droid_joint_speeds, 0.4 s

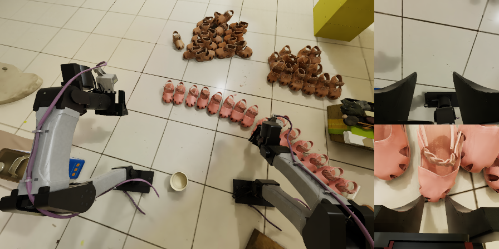R joints 3 71 24 -7 19 22, 262 -339 26, 58 -30 -76, -44 -90 2, 38. L joints 10 78 82 -68 5 9, 278 350 228, 45 0 -89, -1 -100 0, 68. Camera 57 4 728, 34 7 -94, 9 -100 -4

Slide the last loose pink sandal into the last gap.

[0.00, 0.00, -0.01, 0.00, 0.00, 0.00, 0.56, 0.00, 0.00, 0.00, 0.00, 0.00, 0.00, 0.21]
